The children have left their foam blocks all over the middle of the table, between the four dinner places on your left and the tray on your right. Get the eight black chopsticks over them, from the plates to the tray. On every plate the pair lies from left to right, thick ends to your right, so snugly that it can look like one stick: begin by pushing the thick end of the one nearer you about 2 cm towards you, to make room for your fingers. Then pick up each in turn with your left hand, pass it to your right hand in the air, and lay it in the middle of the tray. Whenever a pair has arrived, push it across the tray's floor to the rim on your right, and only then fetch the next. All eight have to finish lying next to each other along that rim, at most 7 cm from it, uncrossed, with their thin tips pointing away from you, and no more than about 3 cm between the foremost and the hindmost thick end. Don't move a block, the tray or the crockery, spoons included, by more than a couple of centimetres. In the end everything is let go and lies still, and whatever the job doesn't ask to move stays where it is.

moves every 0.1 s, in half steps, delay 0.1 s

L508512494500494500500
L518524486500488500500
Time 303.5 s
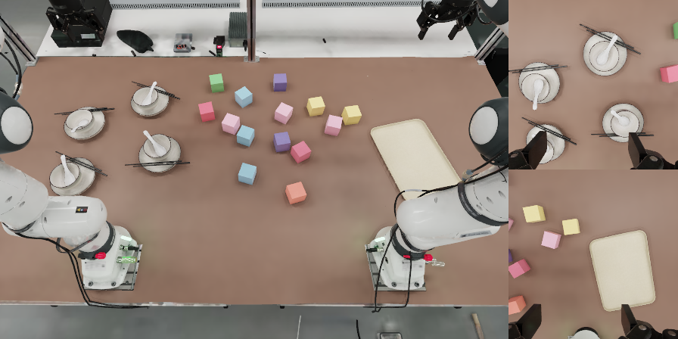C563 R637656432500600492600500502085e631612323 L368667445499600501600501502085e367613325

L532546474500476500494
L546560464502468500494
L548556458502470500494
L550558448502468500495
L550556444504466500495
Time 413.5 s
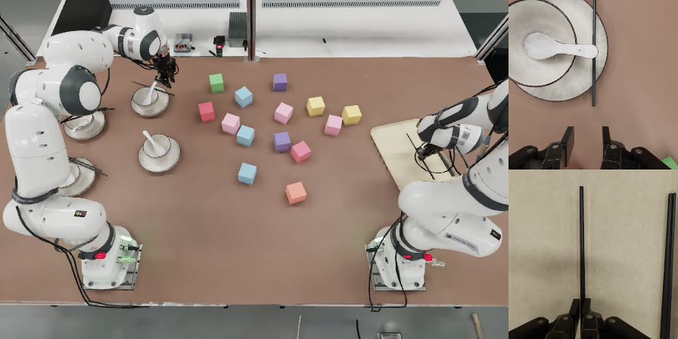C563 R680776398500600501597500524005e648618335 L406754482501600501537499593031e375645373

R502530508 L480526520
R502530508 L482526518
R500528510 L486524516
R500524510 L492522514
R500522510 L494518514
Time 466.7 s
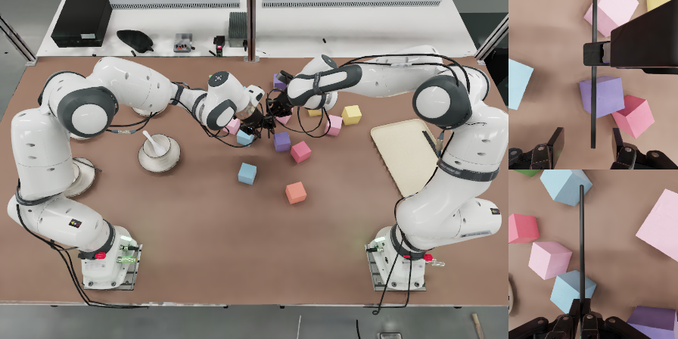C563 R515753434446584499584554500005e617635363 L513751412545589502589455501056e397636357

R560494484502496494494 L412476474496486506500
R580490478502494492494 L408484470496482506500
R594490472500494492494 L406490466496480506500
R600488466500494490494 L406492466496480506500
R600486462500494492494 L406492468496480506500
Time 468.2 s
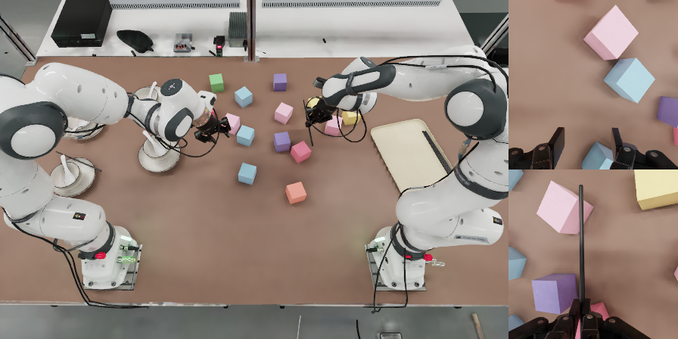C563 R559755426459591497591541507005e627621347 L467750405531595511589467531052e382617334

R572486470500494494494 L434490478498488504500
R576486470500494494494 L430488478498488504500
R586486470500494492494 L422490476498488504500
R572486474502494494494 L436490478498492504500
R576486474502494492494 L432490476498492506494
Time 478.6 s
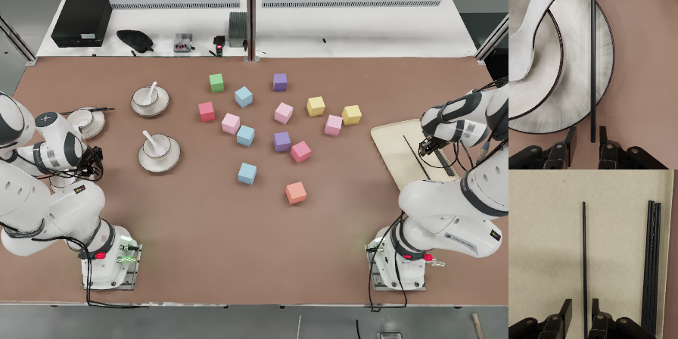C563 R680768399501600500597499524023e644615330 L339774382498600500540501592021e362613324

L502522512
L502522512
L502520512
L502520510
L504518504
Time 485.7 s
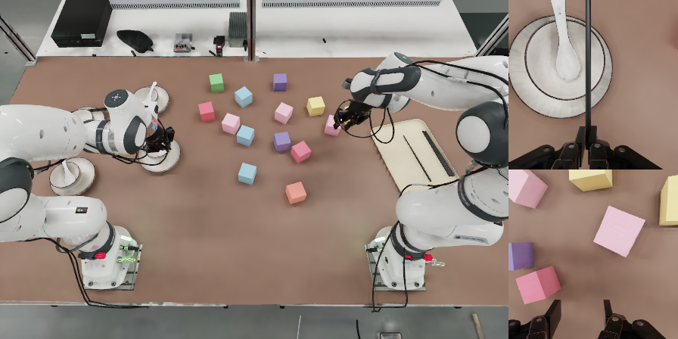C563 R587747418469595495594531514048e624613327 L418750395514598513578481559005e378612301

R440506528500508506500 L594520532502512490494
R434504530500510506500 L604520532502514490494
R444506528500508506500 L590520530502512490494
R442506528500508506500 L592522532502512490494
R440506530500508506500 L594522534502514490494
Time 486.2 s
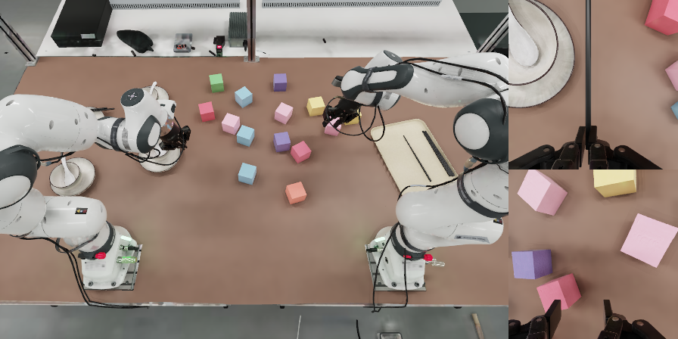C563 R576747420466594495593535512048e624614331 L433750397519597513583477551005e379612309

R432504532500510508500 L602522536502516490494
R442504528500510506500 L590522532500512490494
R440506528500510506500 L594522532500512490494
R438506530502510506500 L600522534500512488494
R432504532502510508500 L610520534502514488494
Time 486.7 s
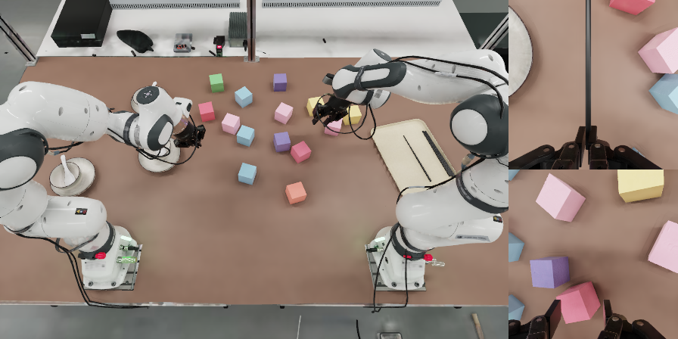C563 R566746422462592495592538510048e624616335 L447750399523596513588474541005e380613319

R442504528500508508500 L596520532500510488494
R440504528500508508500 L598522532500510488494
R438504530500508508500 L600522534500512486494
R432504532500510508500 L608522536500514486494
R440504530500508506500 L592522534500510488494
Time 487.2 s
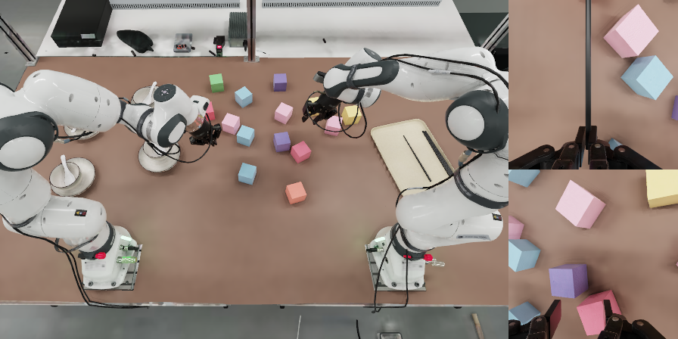C563 R555745424458591495590542508048e623618339 L463750401528595512590470530005e381615329

R438504530500508506500 L594524536498510488494
R436504532500510506500 L598526538498512486494
R432502534502510508500 L606524540500514486494
R442504530502508506500 L590526538500510488494
R440504530502508506500 L592528540498512488494
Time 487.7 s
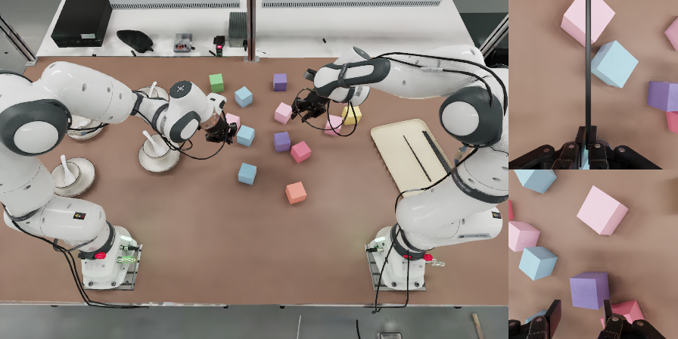C563 R544745427454589496589546506048e621620344 L479749402533594509592465520005e384619339

R438504530500508506500 L596528540498512488494
R430502534500510508500 L604528542498516488494
R442504532500508506500 L586528540498514490494
R438504532502508506500 L588532540498514490494
R434504534502508506500 L590532542498516490494
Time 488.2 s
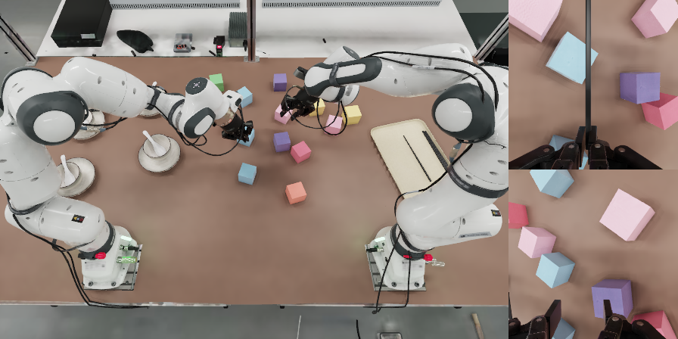C563 R533744429450587496587550504048e619623348 L495749404539592506591460512005e388625347

R428504536502508506500 L598532544500518490494
R444506532502508504500 L576532540498514492494
R446514532502508504500 L566534540498512494494
R450522532502508504500 L554536540498510494494
R452524532502506502500 L546534540500508494494
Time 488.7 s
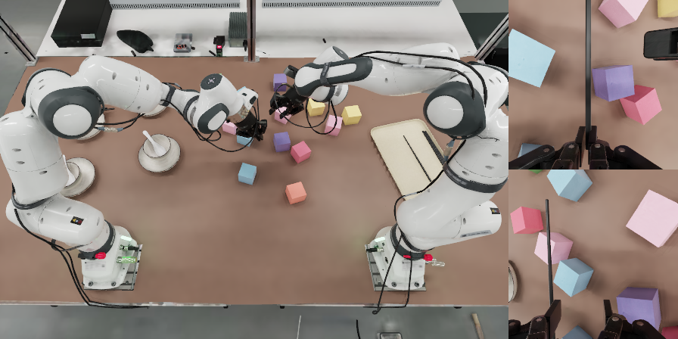C563 R522743431447584497584554502048e617626353 L508749406543590502590457503005e393631354

R458530530502506500500 L532532538500504496494
R468534528 L520532534
R478534528504504498500 L510532532
R486530526504504498500 L506532532
R490526526504504498500 L504532530
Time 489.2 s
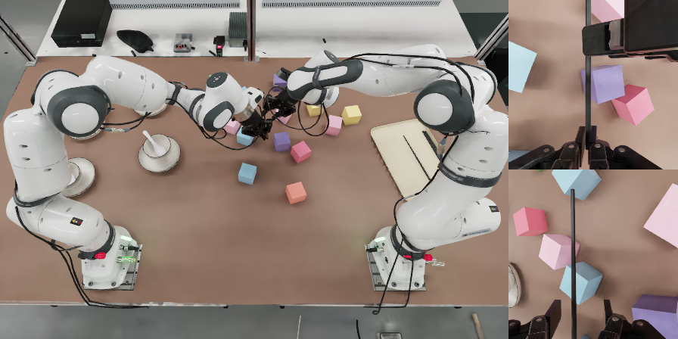C563 R515747432445583497583555501048e614630357 L513749407545590500590455500005e395634357

R492524524504504498500 L504530526
R490524524504504496500 L506526516
R490526524504504496500 L506518506
R490524522504504496500 L504506500
R494518522504504496500 L502496498
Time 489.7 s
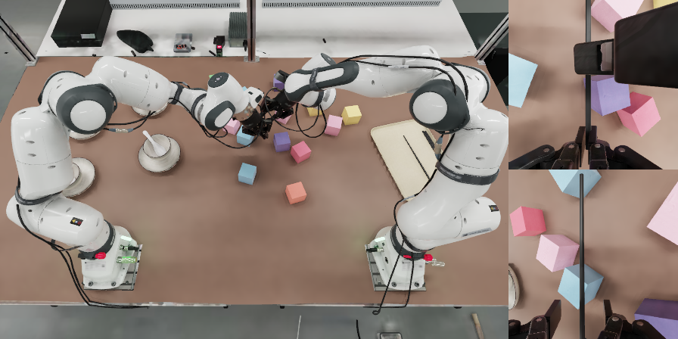C563 R513750432445583497583555501048e613632359 L513754411544590500590456501005e396638360

R498514524504504496500 L500490498
R500510524506504496500 L500488498
R502508524506504496500 L498490496
R502508522504504496500 L496492494
R500508516 L494494496
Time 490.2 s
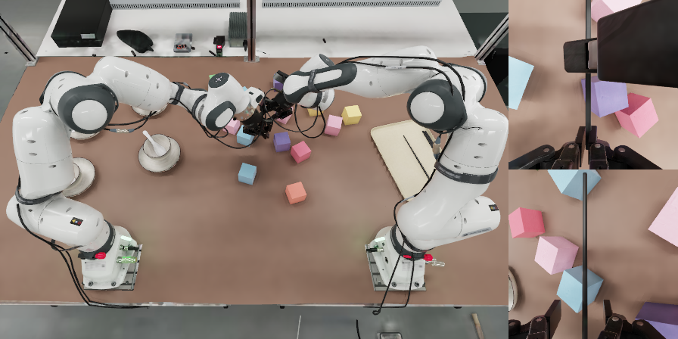C563 R512751433445584498584555501048e612633360 L514754411545589500589455501005e396638361

R498508512 L492496498
R498504508 L490496498
L490498498
L490498496
L490500496
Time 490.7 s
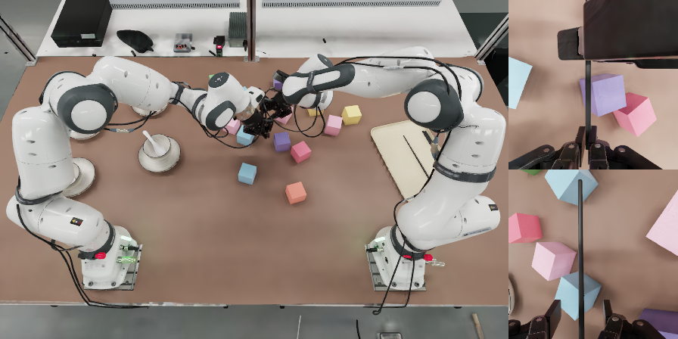C563 R512753435446584499584554500048e612635361 L514753411546589501589454500005e396638361

L492502496
R502498496 L496502498
R502498496
R502498496
R502498496
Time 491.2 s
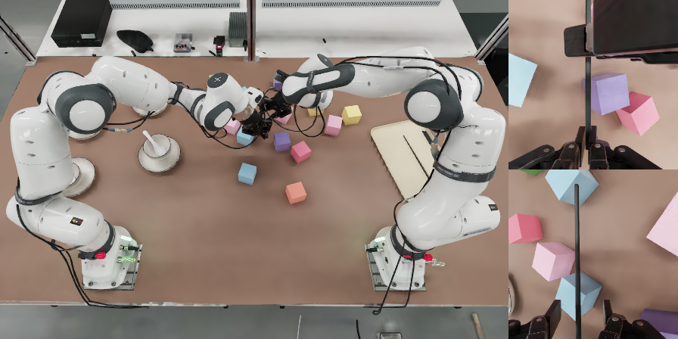C563 R512753435446584499584554500048e612635361 L513753411545589501589455501005e395637360

R502498496
R502498496
R502498496
R502498496
R502498496
R502498498
R502498498
R504498498
R504498498
R504498498500500500460
R504498498500500500460
R504498498500500500460
R504498498500500500467
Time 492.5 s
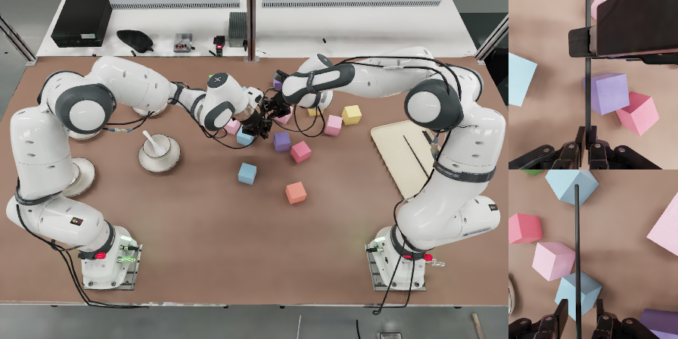C563 R512753435446584499584554500025e612635361 L513753410545589501589455501005e395637360

R502498498500500500483
R504500498500500500492
R504500498500500500494
R504500498500500500494
R504500498500500500494
R504500498
R504500498
R504500498
R504502498
R504502498 L498502502500500500540
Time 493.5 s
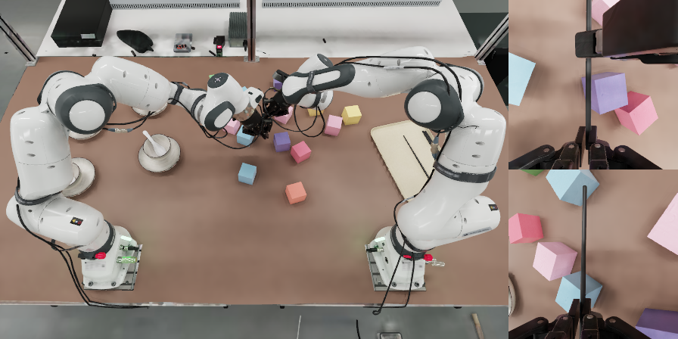C563 R512752435446584499584554500006e612635361 L513753410545589501589455501005e395637360

R504502498 L498500502500500500540
L488486504500500500540
L480470502500500500540
R506494500502498500494 L454464506500492502528
R516494498 L430462508500486504516
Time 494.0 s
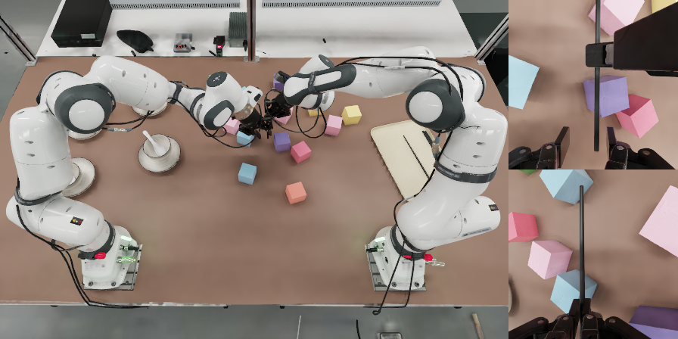C563 R514753434447585499585553500005e613634361 L512752412545589501589455502048e394637360

R524496496502498498494 L418468504498484506500
R548498490502496494494 L404478500498480508500
R564498484502494492494 L398484500498476510500
R580498478500494488494 L394490500498474510500
R560496480500494492494 L420492496500480508500
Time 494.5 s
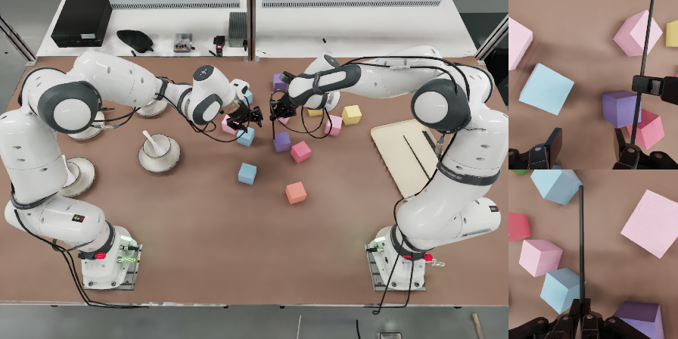C563 R521754433450586500586550501005e615631358 L499749418542590506589457513058e389631356

R566494480500494490494 L420492500500480508500
R572496478500492488494 L418494502500478506500
R584498476500492488494 L408494508500474506500
R568496482500492490494 L422494504500480506500
R572496482500492488494 L418494506500480506495
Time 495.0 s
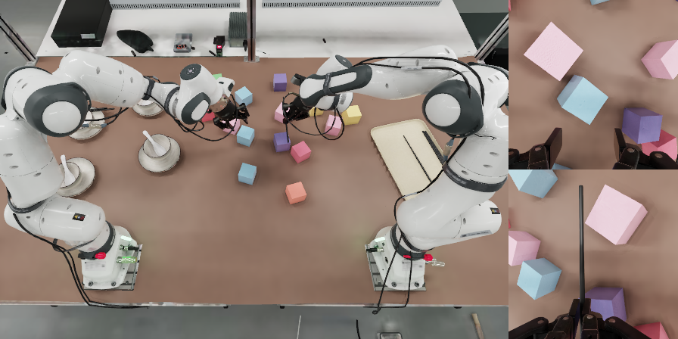C563 R535754430455589498589545503005e618626353 L485749421537592510588461526058e386627352

R576496480502492488494 L416492506500478506495
R586496480502492486494 L406492508500474508495
R570496484502492488494 L422492502500480506500
R574494482502492486494 L420492504500478506500
R578494482502490486494 L418492504498478506500
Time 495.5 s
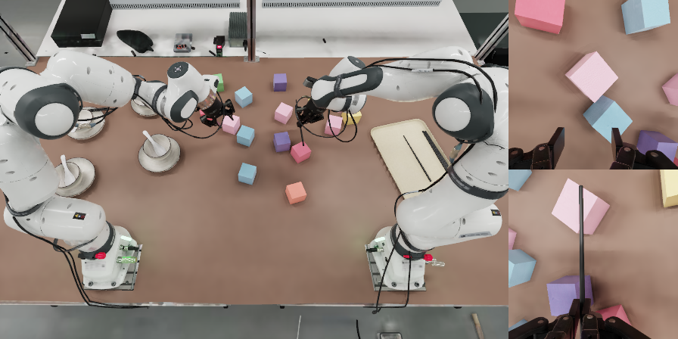C563 R550754426461592498592539504005e620622347 L471750426532594514585465539052e383624348

R588496480502490484494 L408494508498474508500
R570494486502492488494 L424492502498480506500
R574494486502492488494 L420492502498480506500
R576494484502490486494 L418492500496478508500
R588494482502488484494 L408494504496474508500
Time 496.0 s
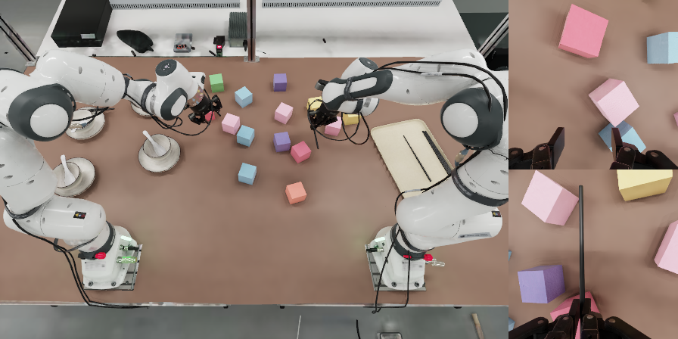C563 R564755422468595497594532506005e622618340 L458750431527595517580468551052e380622345

R570494486502490486494 L424494498496480508500
R572492486502490488494 L420494498496480508494
R576492486502490486494 L416494498494480508494
R588492484502490484494 L408494502494476508494
R570492488502490488494 L424494498496482508500
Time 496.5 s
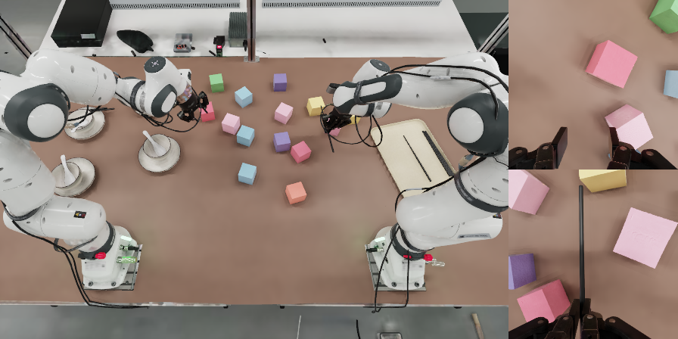C563 R578755419475597497596525509005e623616335 L444750435522596518572471563046e378620343

R572490488502490488494 L420494500496480508500
R576490486502490486494 L418494500494480508500
R588492486502490484494 L408494502494478510500
R570490490502490488494 L424494500494482508500
R572490490504490488494 L422494500494482508500
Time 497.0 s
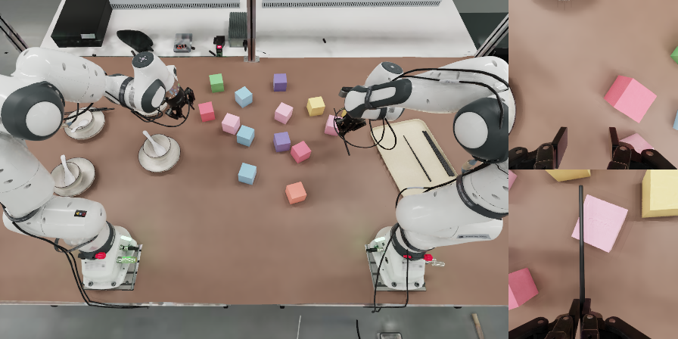C563 R593756415482598497598518512005e624614330 L430751439517597518563475574046e376619342

R576490488504488486494 L418494502494480508500
R588490486504488484494 L410494506494478510500
R570490492504490488494 L426494502496484510500
R572490492504490488494 L424494504494482508494
R578490492504490486494 L422492506494480508494
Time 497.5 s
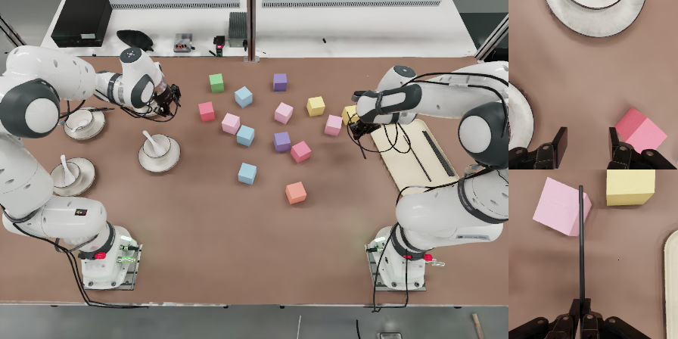C563 R608756411489599497598511515005e625613325 L416751443513598517552479583046e373619342

R588490492504490484494 L412492512492478508494
R570490496504490488494 L428492510494484508500
R574490496506490488494 L426492512494482508500
R578490498506490486494 L426494514492480508500
R590492496508488484494 L418496516492478508500
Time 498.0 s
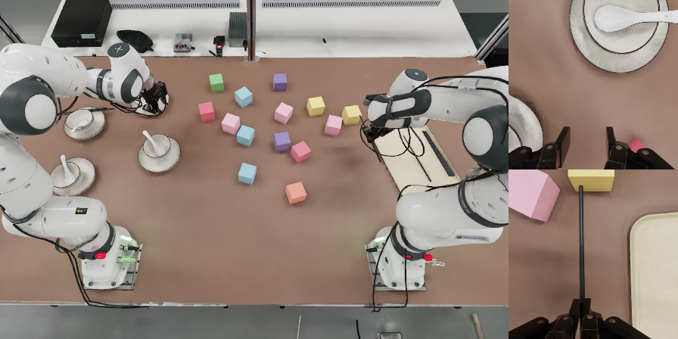C563 R622756408496600498598504517005e626612321 L403751446509598515540483590040e371619343

R570490500506490488494 L434498514494484506500
R574492498506490488494 L430500516492484506500
R578492498506490486494 L426504518492482506500
R590492496508488484494 L418508522490478506500
R572492500506490488494 L436510520492484506500
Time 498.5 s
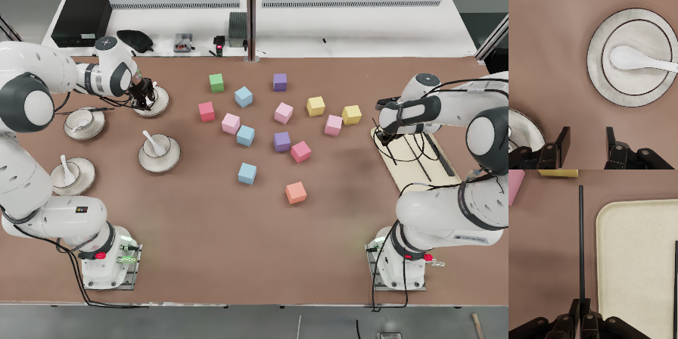C563 R637757404504600499598496520005e627611318 L389750449505599513527486595040e369619343

R572500500506490488494 L432512522490482504494
R576506500506490488494 L430514524490480504494
R586516498506490486494 L420514528490478504495
R568514502506492490494 L436512524492484504500
R564528504506494492494 L434514526490482504500
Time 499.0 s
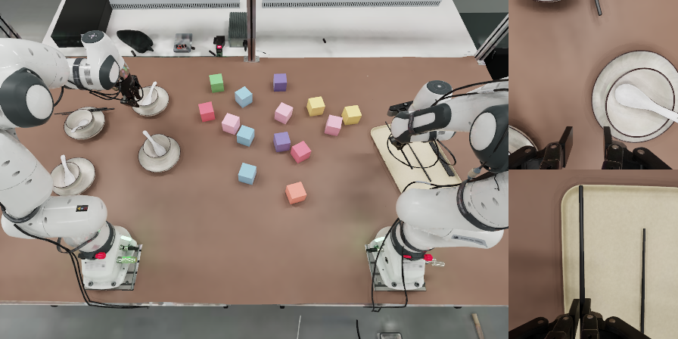C563 R651759400511599501597489523005e629611318 L375750453503600510513490599034e366621346

R562542506504494492494 L430514526490480504500
R570556506504496492494 L422512530488478504500
R554554512 L436512524490484504500
R552562514502500498494 L430512526490482502500
R552568516502500496494 L426514528490480502500
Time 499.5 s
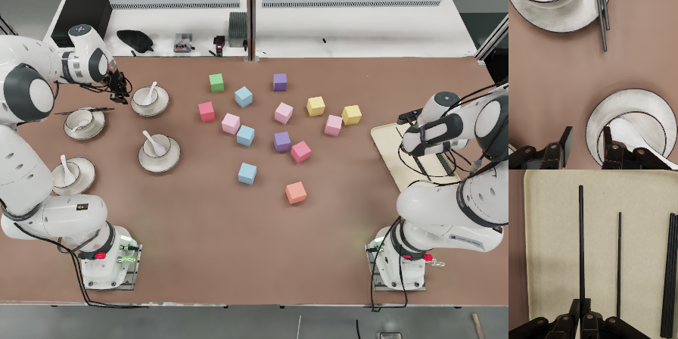C563 R663764396517598504595482524005e634612321 L361750457501600506500494600034e363623350

R560572518 L418514530490476502500e490530544
R548560522502500498494 L438514524492484502500e494526538
R538554528 L448522524492488500495
R526546532 L464528522494492498495
R520540532 L470530520494494498495
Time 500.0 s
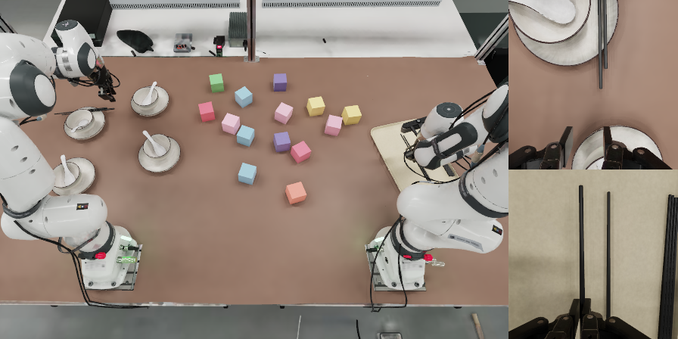C563 R671772394519598504595480524005e642614329 L347751461499600503488497599032e360627355

R518536530502498498494 L472530518494496498500
R518532528 L474528516494498496500
R514528528 L484520512496498496500
R510526530 L486518510
R506526532 L490516508
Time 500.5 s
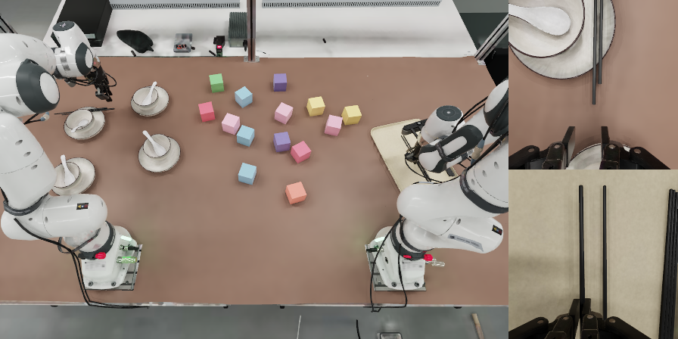C563 R673775394520598504595480523005e645616333 L341755464498600501484498599029e359630359

R504526532 L490516508496504496500
R504526530 L490518508496504496500
R506528530 L488520508496504496500
R506528528 L490520506496506496500
R506524528 L494516504496506496500
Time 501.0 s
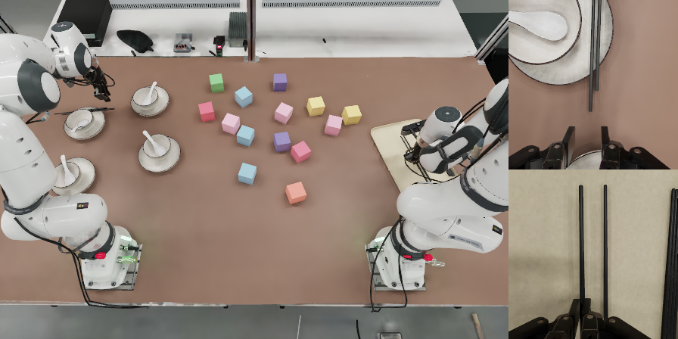C563 R673777394520598504595480523005e646617335 L338757465498600501483499599029e358631361

R506522528 L498512504498506496500
R506520530 L502510502498506496500
R506518530 L504508502498506496500
R506518530 L504508502498506496500
R504518524 L504508502498506496500
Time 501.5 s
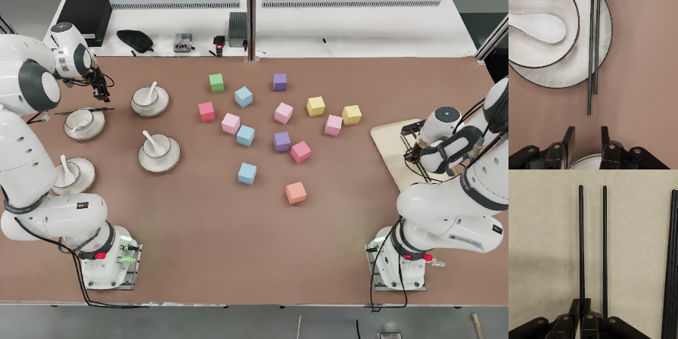C563 R673777395520598505595479524005e646618336 L337757465498600501483499599029e357632362

R502518516 L502508502498504496500
R500514508 L502506502
R500506502
hold
R500492496
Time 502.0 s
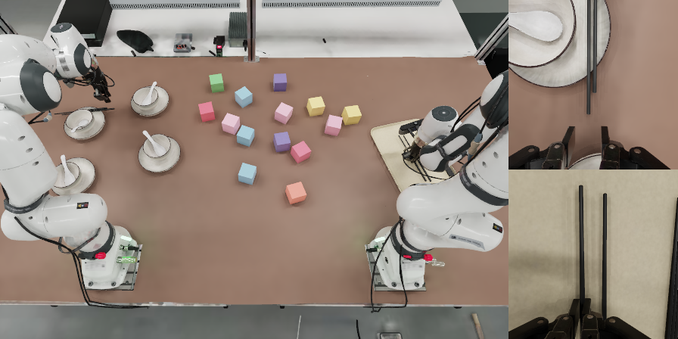C563 R674781398520598505595480525005e648620340 L337759465500600500485500599029e357633362

R500490496
R500490496
R500490496
R500490496
R500490496
R500490496
R500492496
R500494494
R498496492
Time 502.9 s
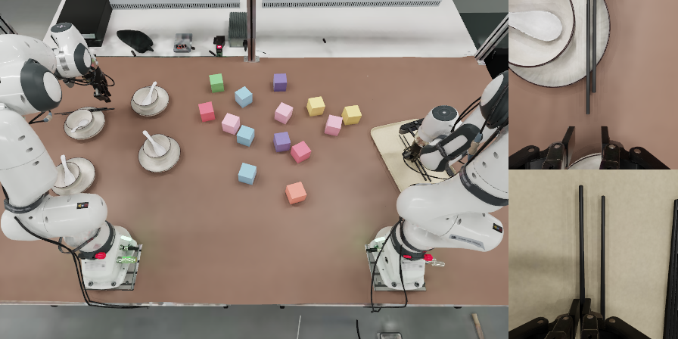C563 R674780399520598505595479524005e648620340 L338759466500600500485500599029e357633363

R498498492
R500500494
hold
hold
hold
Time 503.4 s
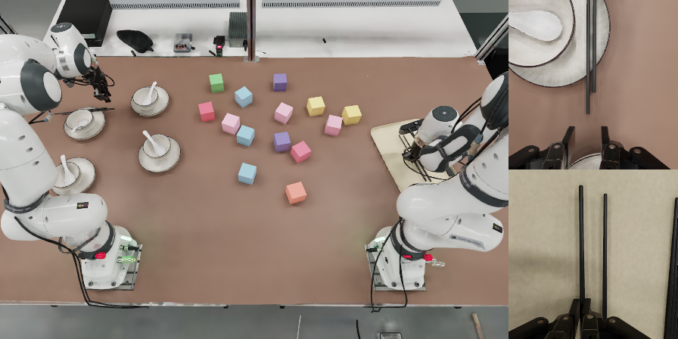C563 R673780398520598505595479524005e647619339 L338759466500600500485500599029e357633363

hold
R504500500500500500540
R502500500500500500540
R502500500500500500540
R502500502500500500540
R502500502500500500537
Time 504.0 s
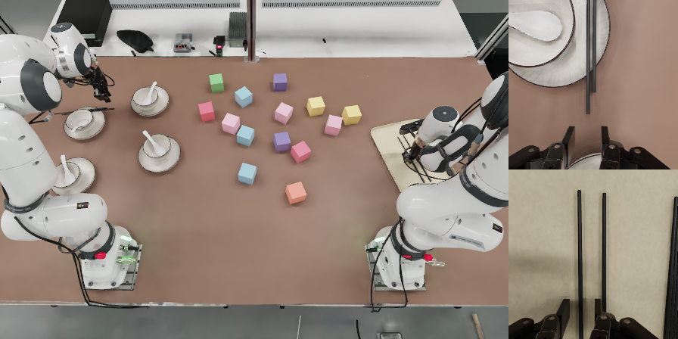C563 R674780397520598505595479524035e647619339 L338759466500600500485500599029e357633363

R500500502500498500524
R500500502500498500512
hold
hold
hold
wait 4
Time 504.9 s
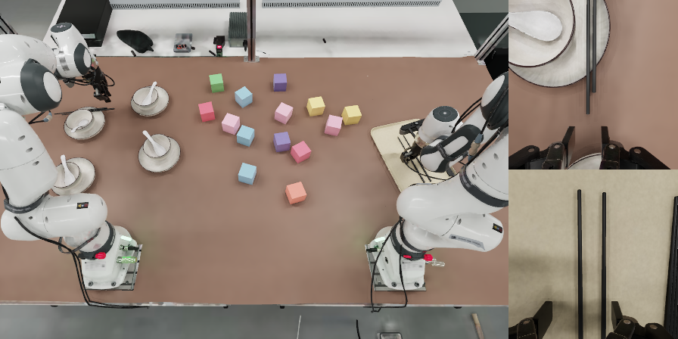C563 R674780397520598505595479524065e647619339 L338758466500600500485500599029e357633363

R500506502
R500512502
R500516502
R502514504
R500514504
